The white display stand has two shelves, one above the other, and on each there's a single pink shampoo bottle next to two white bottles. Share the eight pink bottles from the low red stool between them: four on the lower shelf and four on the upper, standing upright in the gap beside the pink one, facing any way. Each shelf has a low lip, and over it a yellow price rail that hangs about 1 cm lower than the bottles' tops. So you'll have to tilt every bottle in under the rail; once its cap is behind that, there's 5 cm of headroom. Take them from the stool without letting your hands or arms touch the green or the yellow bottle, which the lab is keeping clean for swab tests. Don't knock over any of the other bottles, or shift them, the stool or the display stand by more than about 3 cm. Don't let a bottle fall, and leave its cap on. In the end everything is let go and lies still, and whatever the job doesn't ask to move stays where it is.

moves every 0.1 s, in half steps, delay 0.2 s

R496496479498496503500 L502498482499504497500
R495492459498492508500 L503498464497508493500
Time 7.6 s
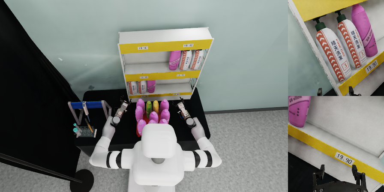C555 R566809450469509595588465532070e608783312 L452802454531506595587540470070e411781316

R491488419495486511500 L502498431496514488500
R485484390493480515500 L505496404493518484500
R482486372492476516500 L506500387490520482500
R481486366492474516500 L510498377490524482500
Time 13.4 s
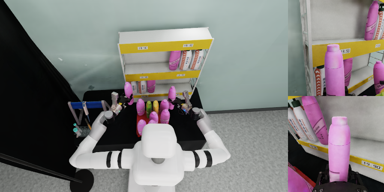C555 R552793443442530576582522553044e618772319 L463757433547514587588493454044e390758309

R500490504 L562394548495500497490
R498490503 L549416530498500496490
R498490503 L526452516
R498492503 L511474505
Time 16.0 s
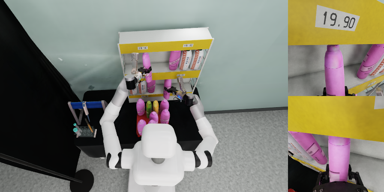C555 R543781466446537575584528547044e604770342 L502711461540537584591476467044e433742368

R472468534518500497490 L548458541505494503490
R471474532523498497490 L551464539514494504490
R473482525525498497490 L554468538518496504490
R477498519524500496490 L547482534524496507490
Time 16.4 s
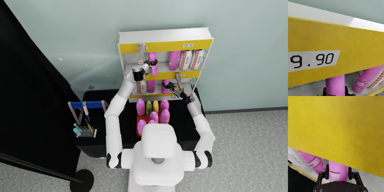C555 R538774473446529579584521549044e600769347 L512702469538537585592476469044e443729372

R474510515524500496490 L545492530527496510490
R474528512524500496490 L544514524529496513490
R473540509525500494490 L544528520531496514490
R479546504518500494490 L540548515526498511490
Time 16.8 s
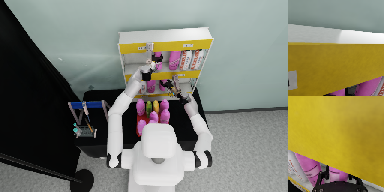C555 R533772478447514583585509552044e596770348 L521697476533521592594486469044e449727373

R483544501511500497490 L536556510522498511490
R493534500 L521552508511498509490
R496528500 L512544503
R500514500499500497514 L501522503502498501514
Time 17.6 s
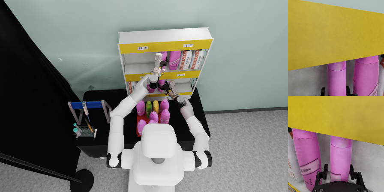C555 R530780479447504585585500553054e592773347 L529706478530504595595499470055e450734373

R522514464 L480510441
R527516456 L468484429495500504505
R531516449498498499500 L458456423493500503505
R543526437497492501500 L442440411494506501512
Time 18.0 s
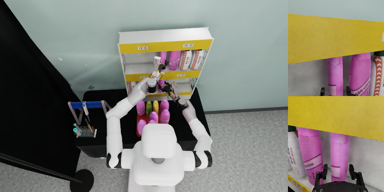C555 R533779473447504585585500553055e597775342 L526704468530505595595500470057e442735372

R551530428496488502500 L430442403493510503509
R558536421497486501514 L410472402496514502506
R557536415497484501514 L404500401497518501500
R553540413496484500509 L394538409497518501500e378554420
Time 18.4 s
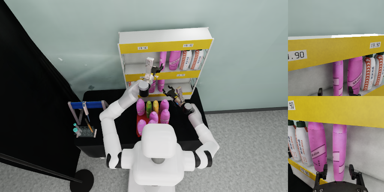C555 R541781460441502581581501559057e607775332 L514693448535509593594499465068e430735368

R552540412496484500500 L396554413502520501500e371558393
R543538414497486501500 L398576421499522502500
R537538420498488499500 L400584427499520502500
R525536421497486498500 L411584438498518503500
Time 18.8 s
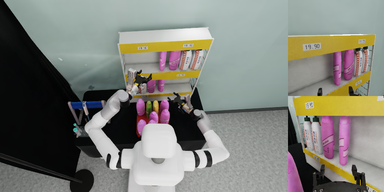C555 R550784445433501574574502567069e617773321 L498695431549507587587498451069e409742355

R519534420497486498500 L425586447497516505500
R510534415497486498500 L444572466497510505500
R505536407497486498500 L460566478493508507500
R498536400495484497500 L465570474491512506500
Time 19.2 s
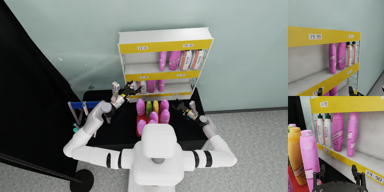C555 R556789428425499566566501575069e625768310 L481706415563502577577499437069e386741318

R494536395495484497500 L458574465493514503500
R490532402495486497500 L447594449493518496500
R490530409494488494500 L448604435494522494500
R487524414494488494500 L455618428494520494500
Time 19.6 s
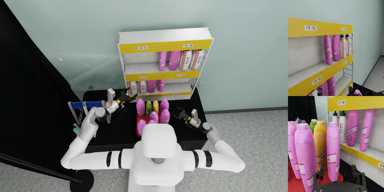C555 R555792411419499558558500581069e629762302 L475715409570505571571503430069e385745305

R486524416494488494500 L461624422493516496500
R487522433494490494500 L474630421492514498500
R491516450494494494500 L484630420492512498500
R495512474 L492634425492508498500
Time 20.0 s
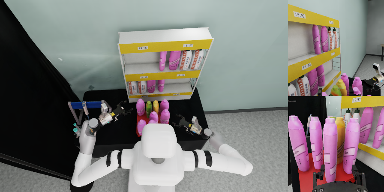C555 R552795393414503550550499586069e634753296 L467738391582503558558503418069e398765282

R498512487 L498638431492506498500
R500510496 L506642440490504496500
R500510496 L509646447489502498500
R500510496 L513644456490504496500
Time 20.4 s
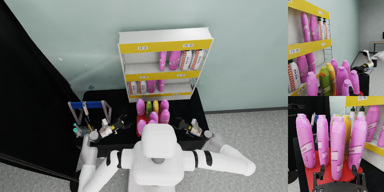C555 R552796389413504549549499587069e635749295 L466763377585504552552504415069e408767264

R502510497 L515642464492504498500
R501508498 L514612478492502498500e502506504
R501504498 L511580486493500496500e496504507
L507546493
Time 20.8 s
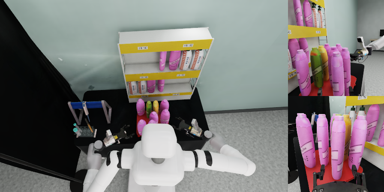C555 R552796388413505549549499587069e635749295 L468787370586505550550503414069e414768259

L503522495
L502508497
L502508497
L502508497
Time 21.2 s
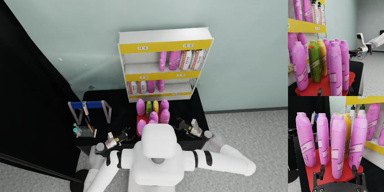C555 R552797388413506549549499587069e636749295 L469796368586504550550501413069e414769260

L502508497
L501506498
hold
hold
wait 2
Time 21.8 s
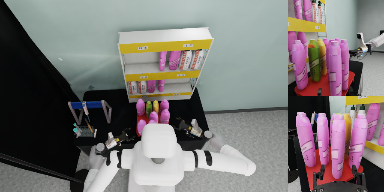C555 R552797388413506549549499587069e635749295 L469797368586505550550500413069e414769260

R483502508 L516500508
R468502518 L531500514
R446496530501502503500 L554496526
R434494539 L570496536
R437490534 L566492534
R448490531 L555492529
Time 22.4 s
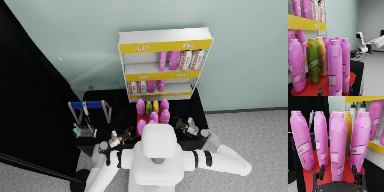C555 R544798392413507550550501587069e633756296 L476798372586506550551499414069e415772263

R461494525 L542494523
R470496519 L533494518
R484498514503502499460 L520494513502500501460
R490498508503502499460 L510494506502500501460
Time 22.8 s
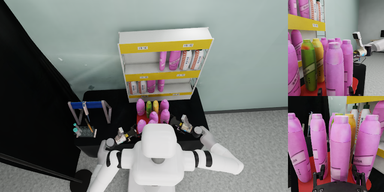C555 R535797397413505549550501587069e628764299 L486798377586506550550499414069e417777267

R495498504500500500464 L505494503503500499464
R497498501500500500478 L503494502501502498479
R500486500500500500478 L501480503501500498479
R500474500500500500478 L497464505500500500479
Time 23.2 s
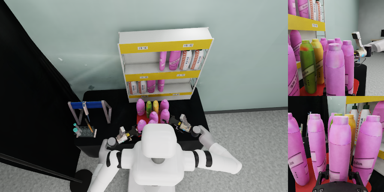C555 R533797399414505550550500586044e627766300 L488797378586506550550500414044e417778269

R513460501 L478450517
R526450504502502504490 L459444529503496499490
R554460512499506502490 L430442553502492501490
R575470515496508502490 L412438568501492503490e457488544
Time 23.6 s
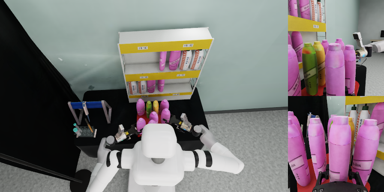C555 R535793399414507551551501586044e629762300 L485792380586507550551498414044e415777270

R582484531494510501490 L403434581500490504490e451488557
R579496544492512498490 L409432583498490503490
R566500564490514496490 L441414586495488504490
R555496578490516496490 L466400590494488506490
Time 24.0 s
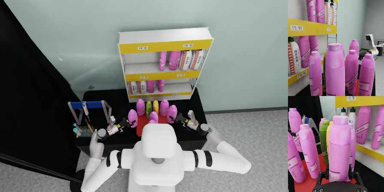C555 R549790403417509555556506583044e633755299 L468783393583510555556496417044e408775278

R534488594489518498490 L484386591494488506490
R519486603489520498490 L485382594492486505490
R503478610489520498490 L497380592493486503490
R494478613486520496490 L505378595493484503490
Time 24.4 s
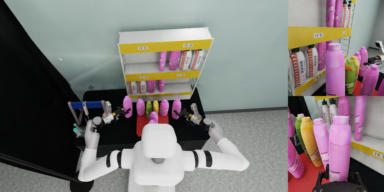C555 R559793418425519563566513574044e632757304 L461766411576520562565490424044e401773295

R488472608488520497490 L524378595494486501490
R486468599489518498490 L536378595498488499490
R489472575493512500490 L554384587500490496490
R492474556497508501490 L565390582500492493490e549464631
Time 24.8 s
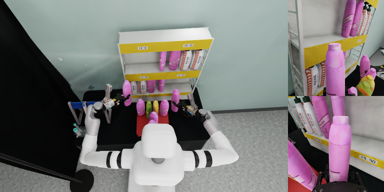C555 R559793438436531570577519561044e625765315 L462748430567528569574484434044e401769319

R496480530 L561410558500496493490e535460596
R496484514 L543432541501496498490
R499488506 L523458519
R499488506 L515472502
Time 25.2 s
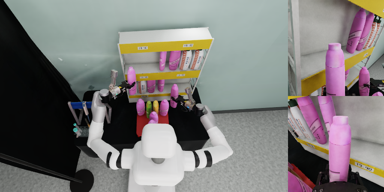C555 R557791447440534572580521557044e621767323 L471734444563529572577480440044e408764340

R499486506 L503484499
R500488504 L503486499
R499490502 L503486499
R499492502 L503486499
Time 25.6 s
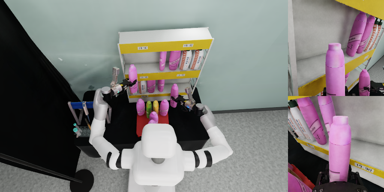C555 R557790447440534572580521557044e621767323 L474730447562530572578481441044e411763345

R499496502 L501488498
L501492498
L500494500
hold
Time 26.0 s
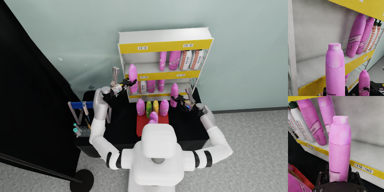C555 R557790447440533573580521557044e621767323 L474729446563529572578481440044e411763345

hold
hold
hold
R498498518497504501490 L513488513502498497490
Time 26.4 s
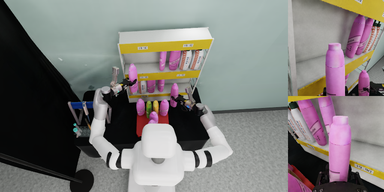C555 R557790448440533573580521557044e621767324 L474728446563528572578481440044e412763346

R497496536493506500490 L527476526503498495490
R494486555491510499490 L549452539496494495490e543470559
R493476569489512498490 L561432549489488498490e565446582
R490464566491510499490 L568422546488490500490
R492458559494510501490 L564426544488490500490
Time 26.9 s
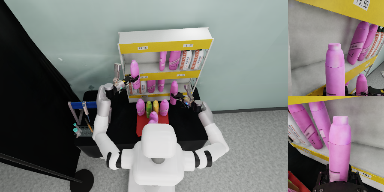C555 R557788456444537574583523551044e617768330 L479723453560528575580477445044e418759352

R493458550497510501490 L553440544490490501490
R493462545500510500490 L548448544492490502490
R492464540507508500490 L548454541497490501490e531434530
R493470538514508499490 L550456538503492502490e520436521
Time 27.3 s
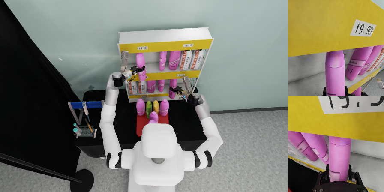C555 R555780467449540577586525544044e610767340 L490710463554534577584472454044e430746366

R494476536521510496490 L539464540512490507490
R491480534525510497490 L538464542519490507490
R487492525525508497490 L543478533525492508490
R489510519522506495490 L539490528527492510490e497490501
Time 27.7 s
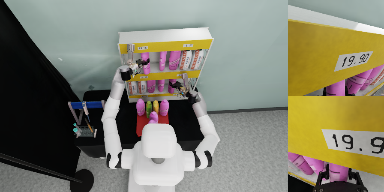C555 R554773475455529584589518541044e606767344 L499701471547531582588475459044e435736370

R484528514523508493490 L538514523528492512490e492506498
R480538509527508491490 L534526521531490514490
R477550503520506494490 L533542515527492514490
R485554502513506494490 L531554510522494514490
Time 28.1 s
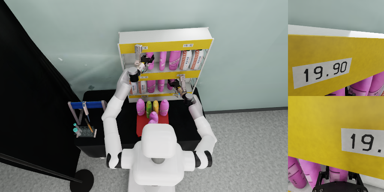C555 R551772479461513591592506538044e602771344 L506699477540515590591489461044e437735371

R493546500507504497490 L521546504514496508490
R497538498 L512540500
R501522498498500499514 L502520501501500503514
R500510500499500497513 L499508502501500503513
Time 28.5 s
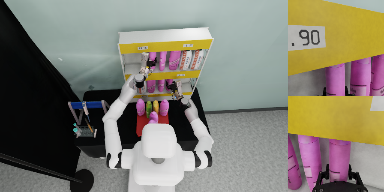C555 R549780480464505593593500536044e598774343 L511707479536505593593499464044e437741370

R504504486501500498511 L492502483501498503511
R510512473 L483508466
R518520459 L478514451
R521520454 L473520444497502501500
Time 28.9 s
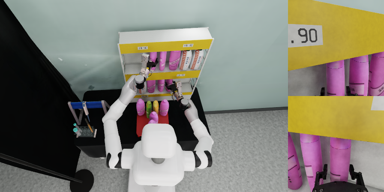C555 R548779479464503593593500536056e598775342 L511706478536504593593500464056e436742369

R520522449494498499500 L476544429501510498505
R520524444494494499500 L474568421504514498505
R518532429497482498508 L474602409505520496512
R516542416497472498508 L473614399506526494510
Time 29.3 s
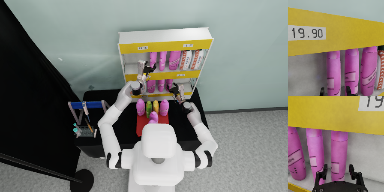C555 R552779470463503593593500537056e605776334 L507709463541501591591499459059e425749362

R519552404497464498511 L469626397505526496506
R516554393497458498507 L471626398504524498500e418542377
R519558389495458497500 L475628395504522498500e429526379
R519556389494458494500 L472628396502522497500
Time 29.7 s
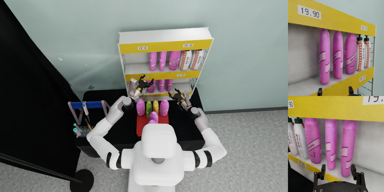C555 R553783452442502581581500558066e616773323 L502726443557491582582497443069e407759343

R513554398494462494500 L472630396500522500500
R509550405495466497500 L469628397501522503500
R500546408494468499500 L475618410498518503500
R493544411495470497500 L477610423496516502500
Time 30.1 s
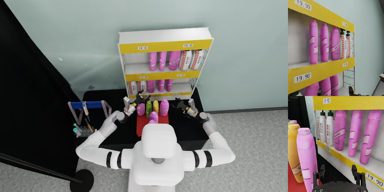C555 R554790430420503559559498580069e623768316 L497745422570483570571498429069e395760322

R493536430495478497500 L481602432496514502500
R496532449495484497500 L479606438495512504500
R500522474494492499500 L482610433494514506500
R504518490494500499500 L483616428493516507500
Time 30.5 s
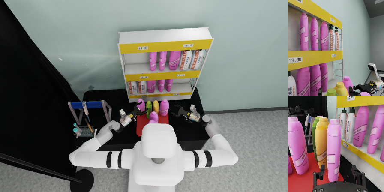C555 R552794415409503542542498591069e625766313 L493763406577481561562499421069e389755311

R505516496 L486608428492514509500
R503514495 L488600427491512511500
R502512497 L493582430491512511500
R502512497 L496570437491510511500
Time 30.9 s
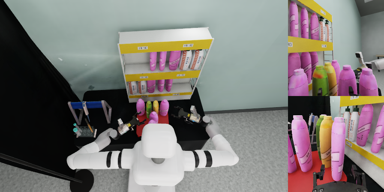C555 R552795413409504541540499591069e626766312 L490780393584484552553501415069e388754307

R501510498 L498564431492508514500
R501508498 L500566420490510517500
R501504498 L494548421486508519500
L488528427485506521500
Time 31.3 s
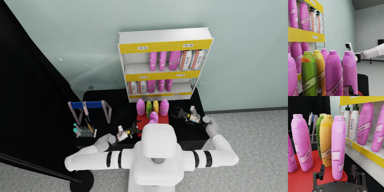C555 R552796413409505541541499591069e626766312 L490792380588493547547502412069e387750304

L493516454491504515500
L496514479496502507500
L498512492
L499512494
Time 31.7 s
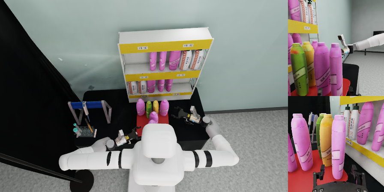C555 R552797412409505541541500591069e626766312 L489795370590504544544501410069e384741303

L499512494
L499512494
L499508494
L499506497
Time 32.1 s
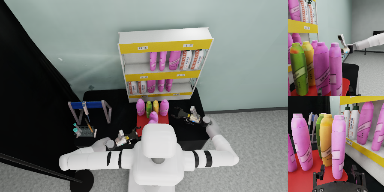C555 R552797412409505541541500591069e626766312 L489796369590504544544501410069e384741303

hold
hold
hold
hold
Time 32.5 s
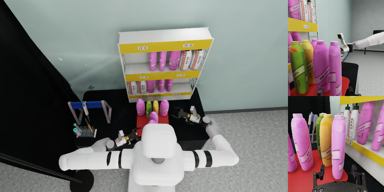C555 R552797412409505541541500591069e626766312 L489797369590505544544501410069e384741303

R483500508 L516500508
R469502516 L532502513
R445498525 L554496526501502498500
R432496531 L569494533
R434494528 L565490533
R445494525 L555490529
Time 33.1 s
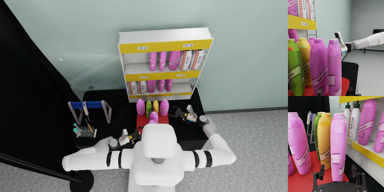C555 R545798416409506541541500591069e623769315 L496799372590507543543500410069e386749303

R460496520 L540494522
R469496516 L532494517
R482496510502500501460 L519496511501502498460
R490498505502500501460 L510494506501502498460
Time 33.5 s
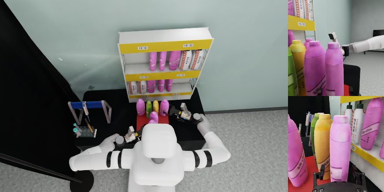C555 R535797420409505541541500591069e618772319 L506798376590506543543500410069e390759305

R495498504500500500464 L504496505500500500464
R496496502500500500478 L503496502500500500479
R497484501501500498478 L502476501501500498479
R499470502501500498479 L500458500501500498479
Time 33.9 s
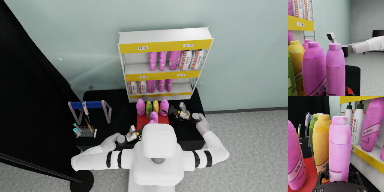C555 R534797421409505541541500591044e617773320 L508798377591506542542500409044e391760306

R510456506500502500490 L506424490500506493490
R520444517 L514398481497512489490
R543448538497510498490 L528372484495518485490
R561456554493516496490 L537360492493520481490
